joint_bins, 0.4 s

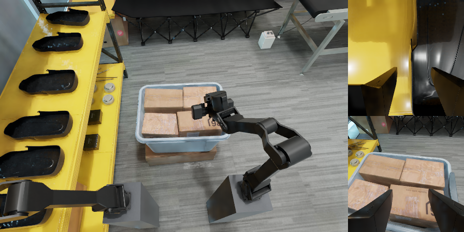R joints 19 92 35 20 6 8, 389 -133 92, 79 17 -59, 17 -98 -5, 44. L joints 100 122 100 -67 4 10, -64 659 91, 5 4 -100, 100 0 5, 43. Camera -125 36 860, 52 -1 -86, -7 -100 -3

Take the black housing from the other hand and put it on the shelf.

128 128 128 128 128 128 129 126 13 31 168 134 136 127
